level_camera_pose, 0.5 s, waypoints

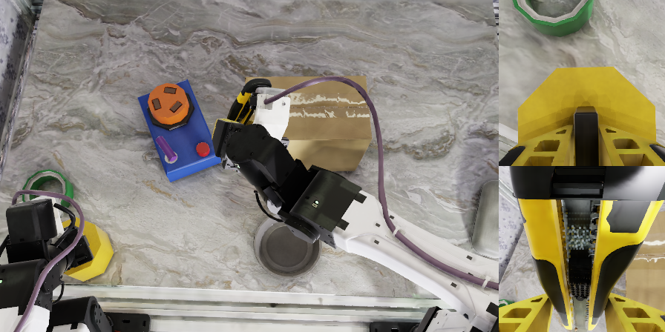R -37 680 320, -38 50 78, 88 46 13, 35. L -351 841 164, -18 90 39, 92 1 40, 14. Camera 935, -2 94 35, 100 2 0
R491670330462550578588546513035 L412710291482590539592501540014

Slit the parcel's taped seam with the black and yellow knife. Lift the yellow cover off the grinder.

R501659346483531594593537504000 L412711292480587545592501538028
